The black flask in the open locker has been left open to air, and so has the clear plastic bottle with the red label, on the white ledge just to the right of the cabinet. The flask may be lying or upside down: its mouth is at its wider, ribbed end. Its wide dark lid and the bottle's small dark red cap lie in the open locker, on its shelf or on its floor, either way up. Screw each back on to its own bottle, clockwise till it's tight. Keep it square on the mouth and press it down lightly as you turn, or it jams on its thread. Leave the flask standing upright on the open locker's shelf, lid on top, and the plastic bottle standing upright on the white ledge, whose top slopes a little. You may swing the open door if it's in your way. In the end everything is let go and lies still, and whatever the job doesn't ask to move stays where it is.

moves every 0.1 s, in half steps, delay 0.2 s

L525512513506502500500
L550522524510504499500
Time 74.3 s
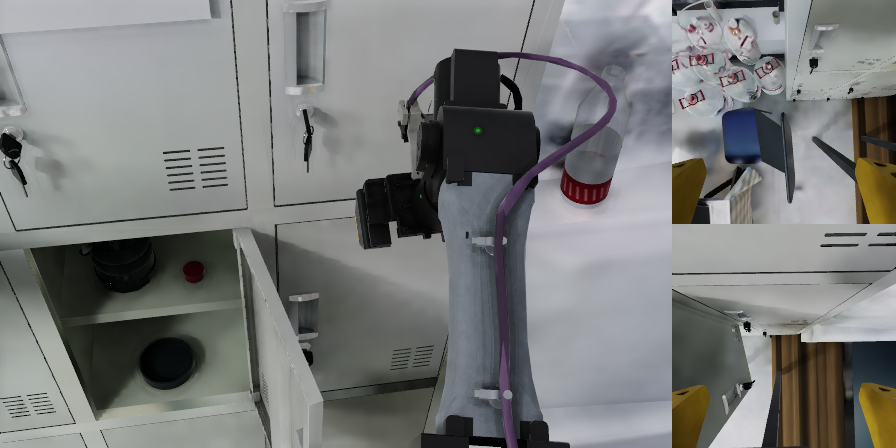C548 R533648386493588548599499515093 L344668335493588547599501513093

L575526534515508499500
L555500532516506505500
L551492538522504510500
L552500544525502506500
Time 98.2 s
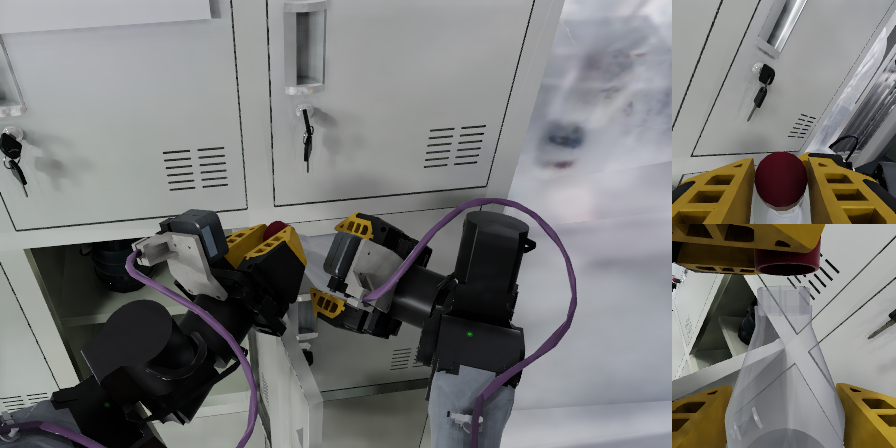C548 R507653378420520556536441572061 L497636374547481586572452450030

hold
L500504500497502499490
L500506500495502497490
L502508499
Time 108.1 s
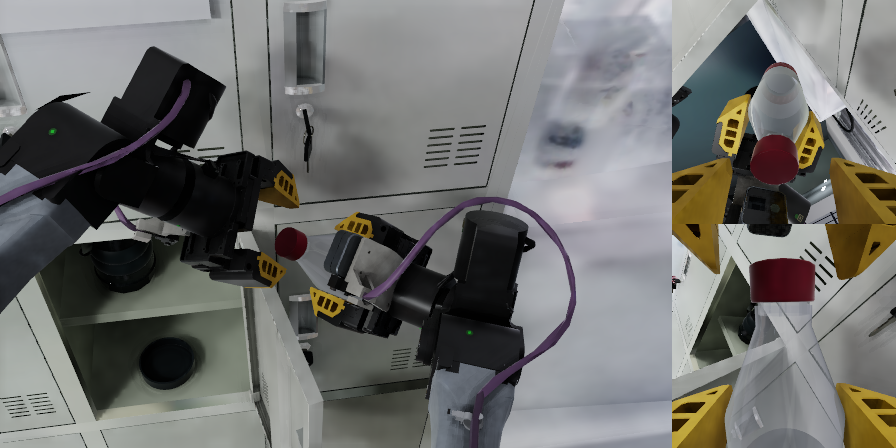C548 R508653378420520556537442573061 L499640373567571524516455588059

L504506505
L500502506
L499500504
hold
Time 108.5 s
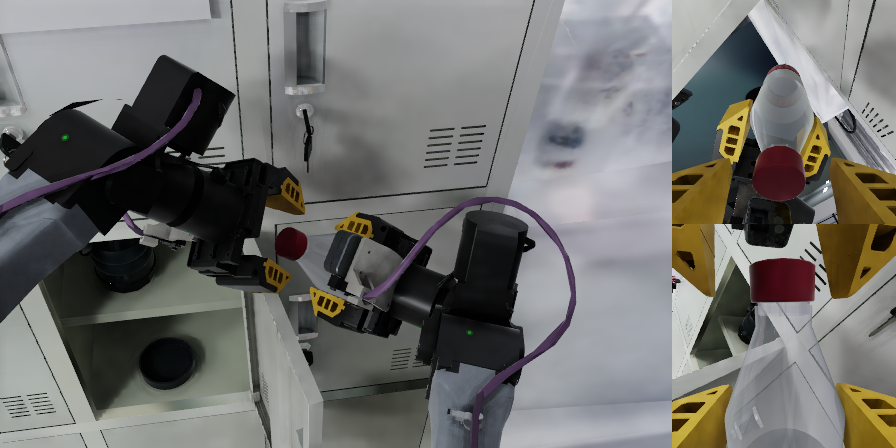C548 R508653378420520556537442573061 L500642374566571524517455588059

hold
hold
hold
L499502498500500500460
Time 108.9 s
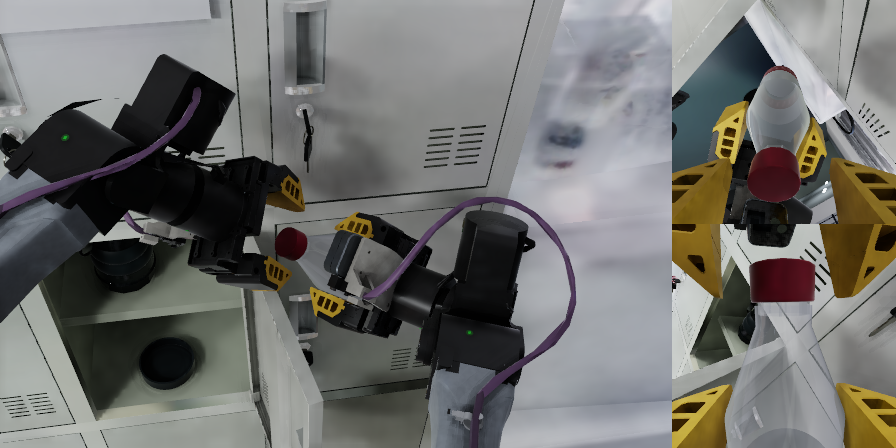C548 R508653378420520556536442573061 L500642374566571525516454588059

L499500498500500500460
L499500498500500500460
L499492503504500499471
L499492503504500499471
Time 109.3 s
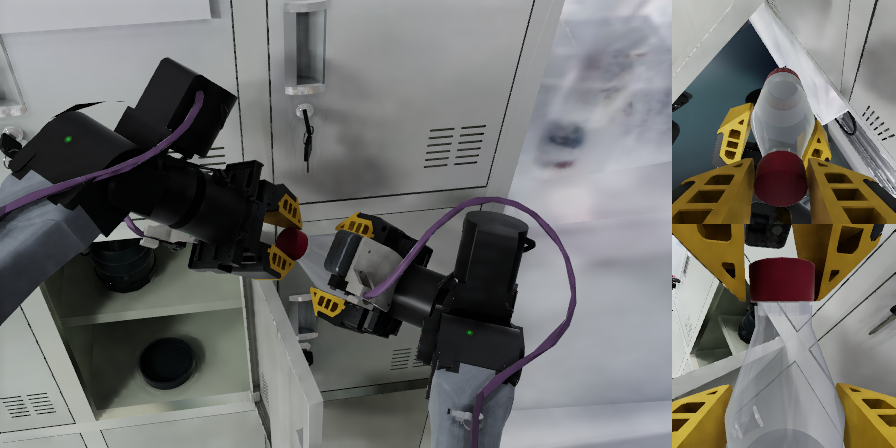C548 R508653378420520557537442573061 L500643374565572524517456588030

L499494503504500499471
L503498503
L508502504
L508506506
L512508504502500499508
R497498499 L514510504
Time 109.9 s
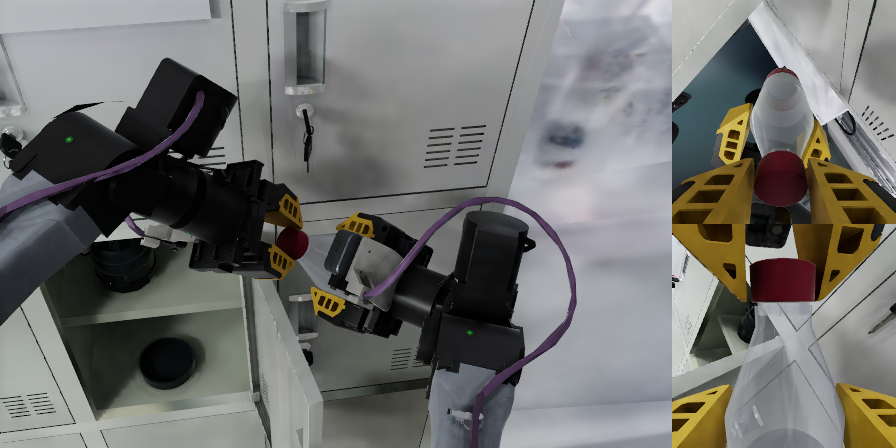C548 R508653379421521557537442573061 L500643374565572524517455588030

R497496497 L512510504523522507500
R497496497 L511510503545546517500
R494496496503494501490 L509508503563566525500
R494494496503494501490 L509508501573578531500
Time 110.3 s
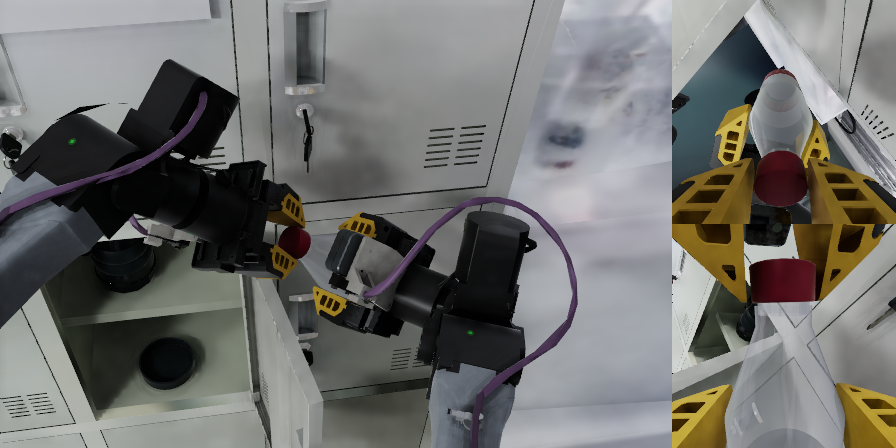C548 R508654379422521558538442572061 L501644375566571525520452585030

R494494496503494501490 L509510501578584533500
R494494496 L509508501580588532500
R495494497 L508510499583588534500
R497494497 L508510499583590534500
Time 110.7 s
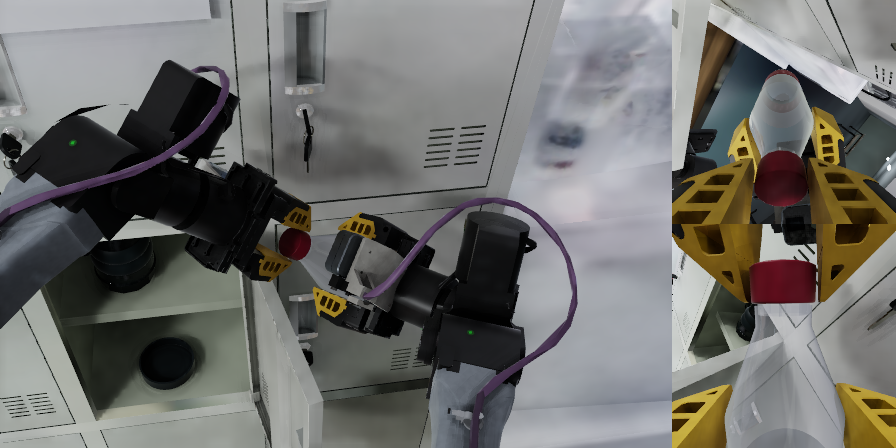C548 R508654379421521558537442572061 L501644375566571526551433555030

R497494497 L508510499585592535500
R497494497 L508510499586594537500
R497494499 L506510498588596538500
R500494500 L504510501588596538500
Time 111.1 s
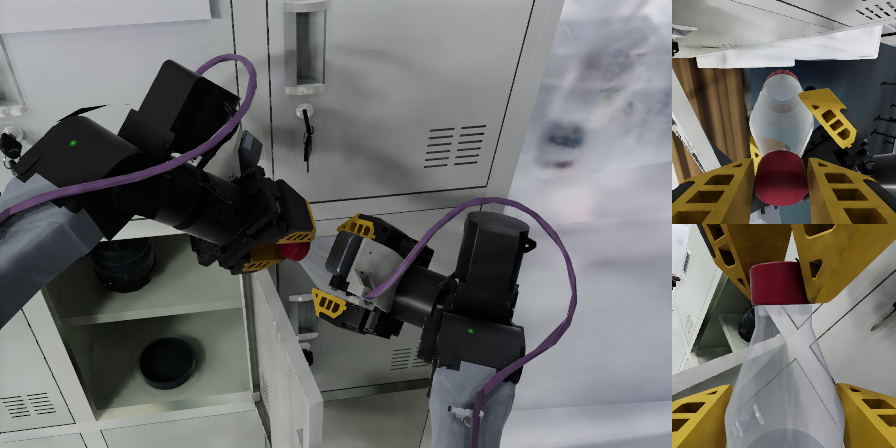C548 R508654378420521556537442573061 L501643375566570526573431502030

R501496504 L503510503564570529500
R504498505 L501510504540544518500
R504498505 L501510504521524512500
R504498505 L500510506511514507500
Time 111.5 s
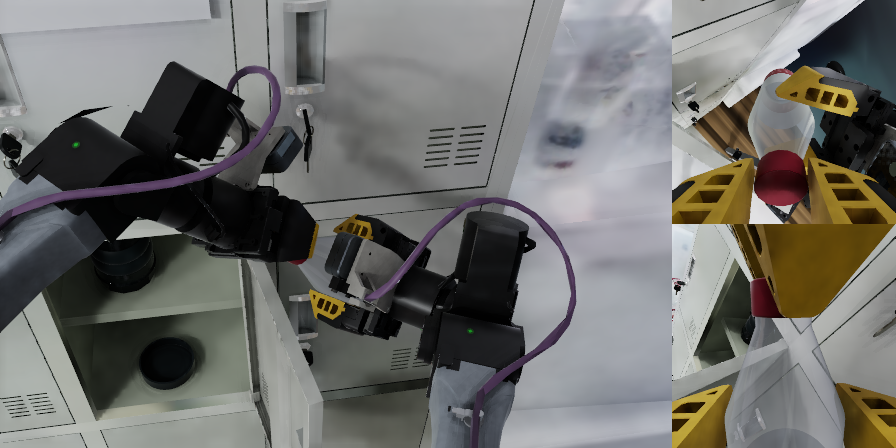C548 R507654378419520555536443574061 L502643374566571525572451451030

R504498505 L500510506506510506500
R504498505 L500510506504506505500
R504498505 L501510504501504504500
R504496505 L501510504
